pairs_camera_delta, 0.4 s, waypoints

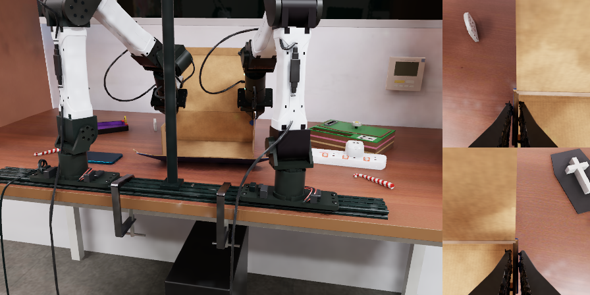R 103 -101 1182, 7 53 84, 100 1 -8, 5. L -152 -103 1200, 3 54 84, 100 5 -7, 5. Camera 367, 1 -95 -31

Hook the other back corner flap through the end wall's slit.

R: position x=+3 y=-9 z=+7 rotation rx=-0.5 ry=+2.1 rz=+0.6 grip=-4 | L: position x=+6 y=-14 z=+20 rotation rx=+0.4 ry=+2.5 rz=+0.8 grip=-4
